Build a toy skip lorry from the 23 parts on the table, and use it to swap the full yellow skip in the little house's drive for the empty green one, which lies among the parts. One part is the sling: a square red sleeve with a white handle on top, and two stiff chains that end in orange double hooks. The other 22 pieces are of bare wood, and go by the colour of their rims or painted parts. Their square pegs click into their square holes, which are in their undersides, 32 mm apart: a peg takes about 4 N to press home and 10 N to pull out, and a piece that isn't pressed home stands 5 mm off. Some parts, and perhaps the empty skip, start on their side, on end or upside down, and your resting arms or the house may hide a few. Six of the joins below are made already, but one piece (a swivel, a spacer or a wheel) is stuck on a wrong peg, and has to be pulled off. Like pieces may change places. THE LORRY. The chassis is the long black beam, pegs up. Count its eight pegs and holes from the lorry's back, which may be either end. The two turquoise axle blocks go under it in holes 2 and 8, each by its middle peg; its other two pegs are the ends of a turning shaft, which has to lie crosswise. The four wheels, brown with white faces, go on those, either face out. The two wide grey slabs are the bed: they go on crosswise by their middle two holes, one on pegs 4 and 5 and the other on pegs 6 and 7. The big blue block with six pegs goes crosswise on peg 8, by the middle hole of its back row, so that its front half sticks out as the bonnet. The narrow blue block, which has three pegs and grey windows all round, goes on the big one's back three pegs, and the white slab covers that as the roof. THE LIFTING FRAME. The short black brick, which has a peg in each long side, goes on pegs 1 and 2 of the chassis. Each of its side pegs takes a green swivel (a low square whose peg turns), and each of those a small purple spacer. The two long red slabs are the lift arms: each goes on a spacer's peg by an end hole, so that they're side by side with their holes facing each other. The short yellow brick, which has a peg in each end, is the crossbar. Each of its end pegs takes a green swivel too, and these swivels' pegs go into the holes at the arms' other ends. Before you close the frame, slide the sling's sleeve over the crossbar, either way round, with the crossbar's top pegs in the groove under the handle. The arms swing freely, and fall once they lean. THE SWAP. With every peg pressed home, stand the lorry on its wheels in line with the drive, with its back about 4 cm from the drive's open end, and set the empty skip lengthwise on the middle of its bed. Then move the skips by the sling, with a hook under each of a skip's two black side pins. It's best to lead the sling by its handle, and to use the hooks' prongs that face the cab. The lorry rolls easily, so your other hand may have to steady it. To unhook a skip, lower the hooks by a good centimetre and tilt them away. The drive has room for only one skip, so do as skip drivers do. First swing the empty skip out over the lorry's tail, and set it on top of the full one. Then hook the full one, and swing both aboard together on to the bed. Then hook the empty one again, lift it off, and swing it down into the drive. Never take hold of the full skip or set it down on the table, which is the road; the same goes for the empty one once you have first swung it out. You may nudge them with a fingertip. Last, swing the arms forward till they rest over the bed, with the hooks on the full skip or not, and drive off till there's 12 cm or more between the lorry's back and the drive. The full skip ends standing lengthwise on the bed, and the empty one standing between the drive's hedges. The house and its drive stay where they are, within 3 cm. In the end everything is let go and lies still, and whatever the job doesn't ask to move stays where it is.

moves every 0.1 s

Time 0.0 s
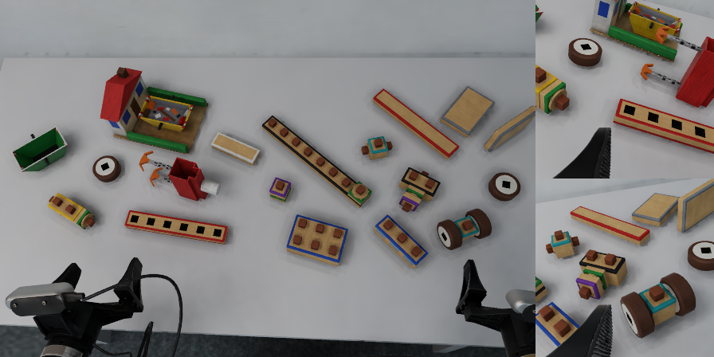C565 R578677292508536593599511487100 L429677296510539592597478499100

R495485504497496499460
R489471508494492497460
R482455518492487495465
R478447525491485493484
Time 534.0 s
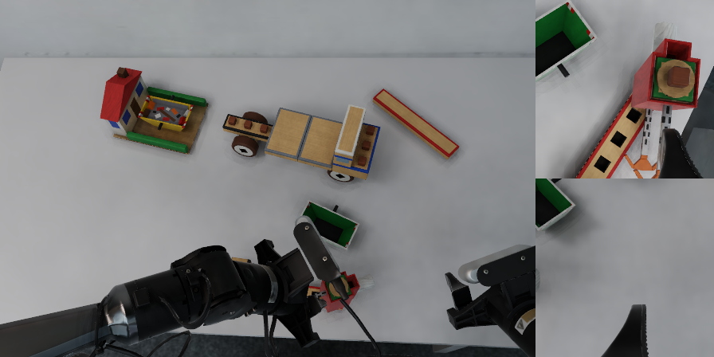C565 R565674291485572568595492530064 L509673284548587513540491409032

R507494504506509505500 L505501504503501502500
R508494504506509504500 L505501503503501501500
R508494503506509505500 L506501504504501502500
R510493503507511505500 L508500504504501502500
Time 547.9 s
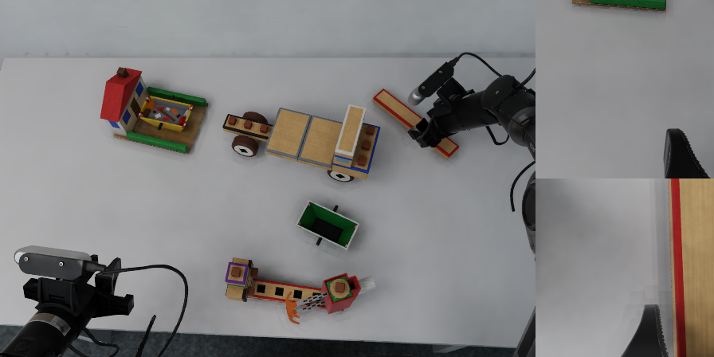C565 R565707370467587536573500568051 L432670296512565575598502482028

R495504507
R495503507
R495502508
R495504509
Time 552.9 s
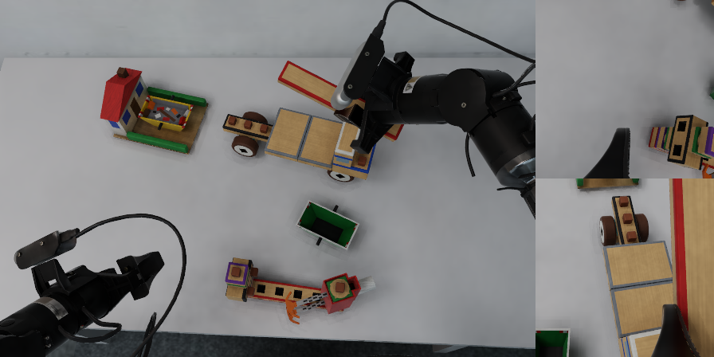C565 R521649346448572546547480586031 L446662291536573558585448512081

R483495465497495500490 L516503499486495487500
R487497471498496500490 L514502498488496489500
R487497468498496500490 L515502498487496488500
R486497464497495500490 L516502499485496487500
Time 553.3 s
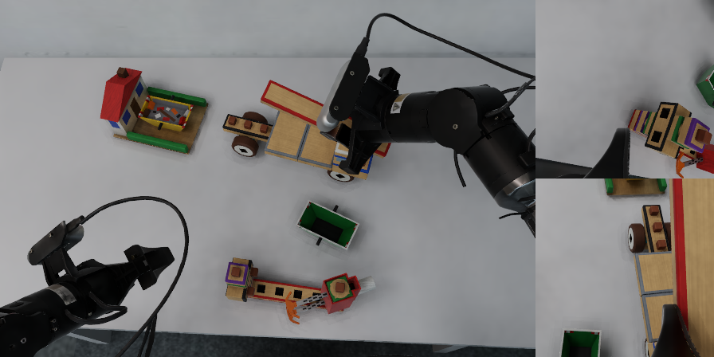C565 R515647337445572542542480588031 L451663291542576550577441525081

R490498472497497500490 L513501498489497490500
R491497470498496500490 L514500499488496489500
R490498465498495500490 L516500500486494488500
R488498459497494500490 L518501501482493486500
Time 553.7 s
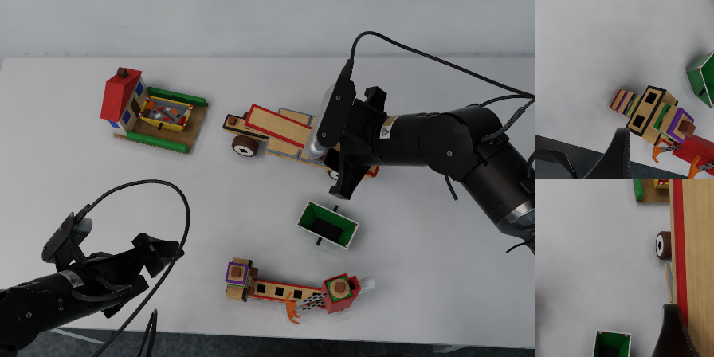C565 R509645327442572538537481591031 L455664292547578541568438539081

R488498457497494500490 L519501501481492485500
R491500458497495500490 L519501501481493485500
R492502459497495500490 L519501501481493485500
R494504461497495499490 L518501502480492485500
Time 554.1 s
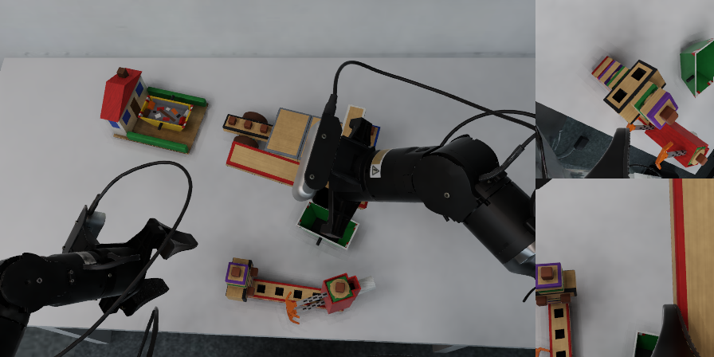C565 R505644313439572533530483594031 L461666293556578529554439558081

R495505462497495499490 L517501503480492486500
R496507465496495499490 L516502504480492486500
R497509466496495498490 L516503504480492487500
R497513469496496498490 L515505504479491488500
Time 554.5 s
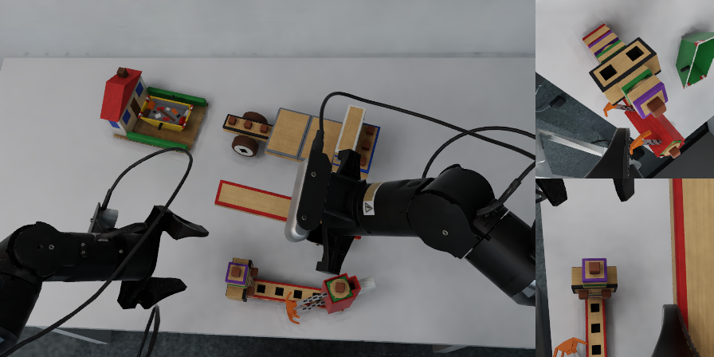C565 R502646302437573526523485596031 L465668295563576518540448576081

R498516471495496497490 L514507504479491489500
R498524476495498495490 L512512503478491490500
R497529481495498494490 L510516502478492491500
R496537487494500493490 L508522500478492493500
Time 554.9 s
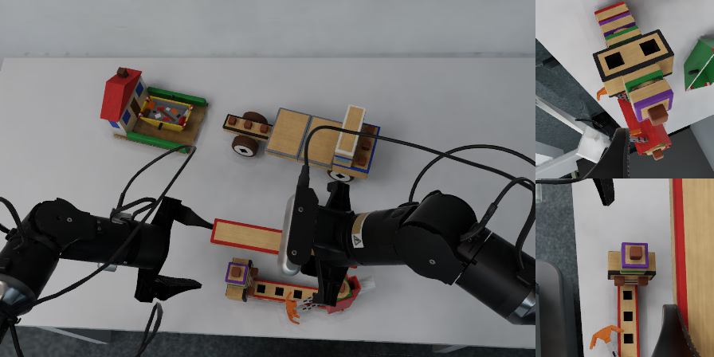C565 R500653294440578519517489598031 L468674298567574507528466590081

R496542493493500492490 L506526496478493495500
R497535496494501494490 L504521494483495496500
R499532496495501494490 L503519494485495497500
R499529495496501495490 L502517494486495497500
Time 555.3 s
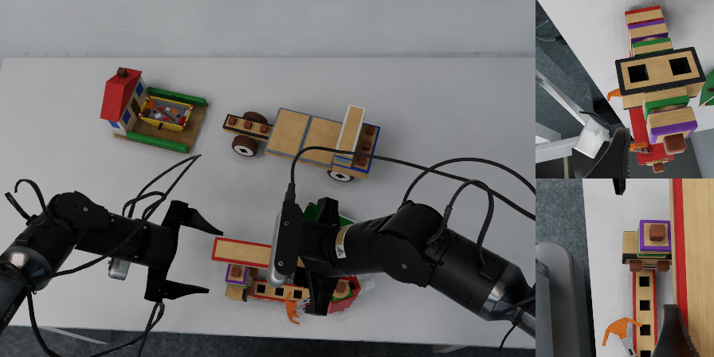C565 R499663292445583514516494599031 L469681297568573497522484596081

R499528495496501495490 L502517494486495497500
R500525496496501495490 L502514494488495498500
R501517498497501496490 L502508496492496498500
R502515499498502497490 L502504496495497498500
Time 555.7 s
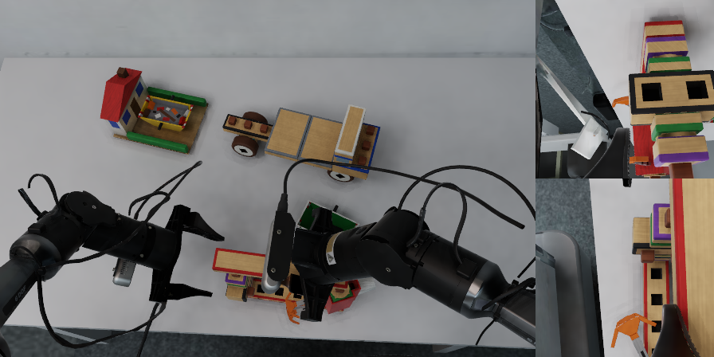C565 R498670291449585511515497599031 L470686296569572492518494598081

R502515499499502498490 L502502496496498498500
R502515499 L502502495496499498500
R502515500499501498490 L502502495496499498500
R502514500 L502502495496499498500
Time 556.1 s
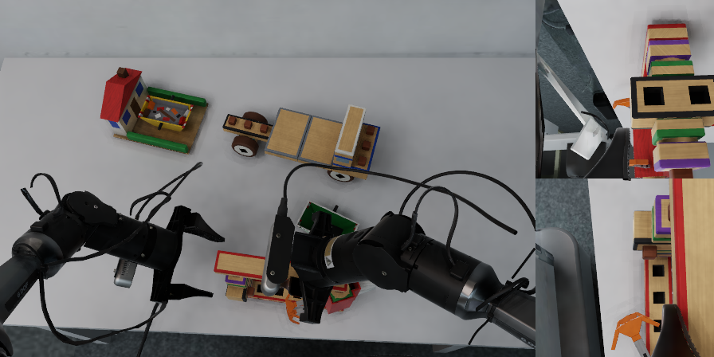C565 R498673291450586511516497599031 L470687296569572491518495598081

R502514499 L502502495496498498500
R502513499498500498490 L502501495496498498500
R501510498 L502500495497499498500
R501507498 L502500496497499498500
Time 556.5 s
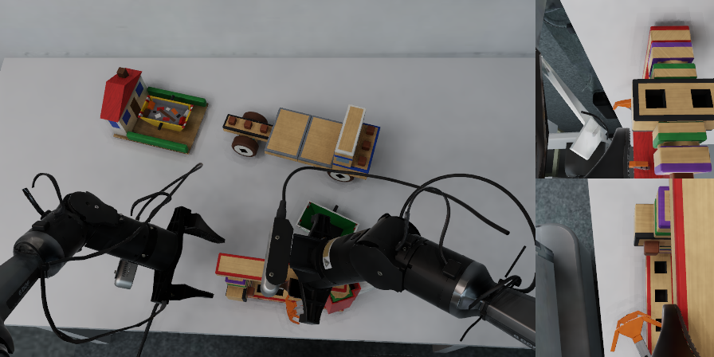C565 R498675291451586510516497599031 L470687296569572490517497599081

R502505499 L502499496498499498500
R502504499 L502499496498499498500
R502504499 L501499496
R502504499 L501499497
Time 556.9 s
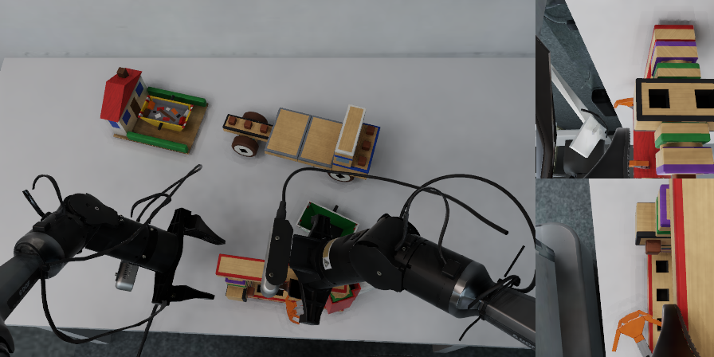C565 R498676290451587510516498599031 L470687295569571490516498599081

R501503499 L501499498
L501498498
L500498498
L500499499
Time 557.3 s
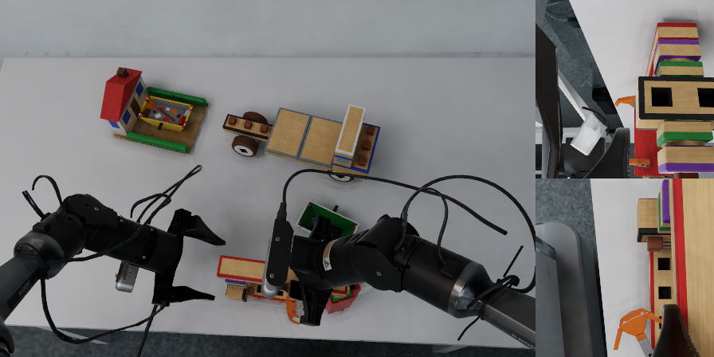C565 R499676290451587509516498599031 L470687295570571490516499599081

hold
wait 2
L506506499
L512511498
L514514498
